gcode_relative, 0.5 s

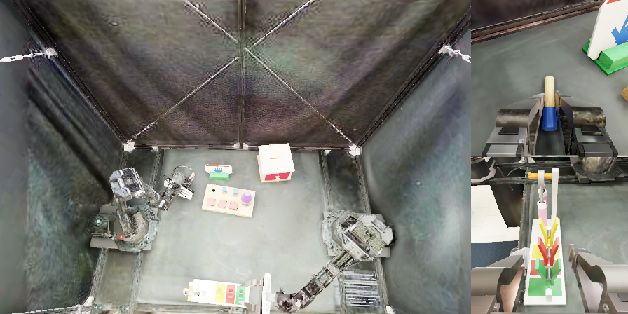R -249 -18 152, 6 86 -51, 100 -7 0, 46. L 249 251 13, 76 -38 -52, -45 -90 -1, 11. Camera -231 -4 1239, 44 2 -90, 3 -100 -1

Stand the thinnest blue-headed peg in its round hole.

T2 G91 G1 X-0.3 Y-0.6 Z29.8 A-2.1 B2.8 C1.1 S0.0
